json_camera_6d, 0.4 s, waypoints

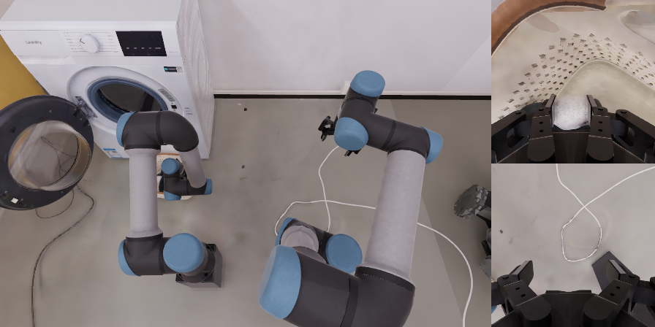R 305 -60 890, 2 47 88, 74 58 -33, 85. L -346 45 1462, -2 12 99, 47 88 -10, 34. Camera 1373, -1 -48 -87
{"right": {"position": [0.305, -0.060, 0.890], "rotation": [0.667, -0.665, 0.337, 0.745, 0.581, -0.329], "gripper": 0.085}, "left": {"position": [-0.346, 0.045, 1.462], "rotation": [0.883, -0.465, 0.071, 0.470, 0.877, -0.101], "gripper": 0.034}}

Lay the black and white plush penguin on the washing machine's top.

{"right": {"position": [0.305, -0.060, 0.890], "rotation": [0.667, -0.664, 0.337, 0.745, 0.581, -0.329], "gripper": 0.085}, "left": {"position": [-0.347, 0.038, 1.447], "rotation": [0.883, -0.464, 0.072, 0.470, 0.877, -0.101], "gripper": 0.000}}
